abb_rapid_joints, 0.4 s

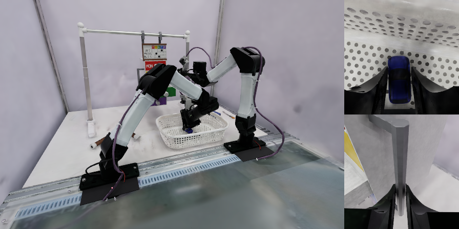R joints 18 95 55 40 -26 0, 447 -81 237, 71 70 0, 70 -71 0, 12. L joints -75 130 97 -50 -50 -80, 225 -97 29, 76 13 -64, 17 -99 0, 32. Camera -499 243 456, 86 -30 -40, -33 -94 0
T_ROB_R: MoveAbsJ [18.1,94.7,54.7,40.5,-26.5,0.0], vmax, fine, tool0;
T_ROB_R: g_MoveTo 11.9;
T_ROB_L: MoveAbsJ [-74.5,130.0,97.2,-49.9,-50.2,-80.3], vmax, fine, tool0;
T_ROB_L: g_MoveTo 32.2;

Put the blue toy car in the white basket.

T_ROB_R: g_MoveTo 0.0;
T_ROB_L: MoveAbsJ [-74.5,129.7,97.8,-50.8,-50.2,-80.3], vmax, fine, tool0;
T_ROB_L: g_MoveTo 47.7;
